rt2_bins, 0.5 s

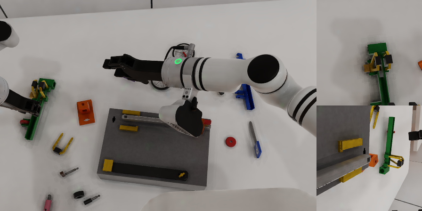R 476 86 124, 42 77 -48, 5 51 86, 32. L 416 274 86, 19 -10 -98, -33 -94 3, 23. Camera 87 33 753, 42 -4 -91, -10 -100 0

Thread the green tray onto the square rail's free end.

0 127 128 128 128 128 128 121 135 136 127 131 125 151 162
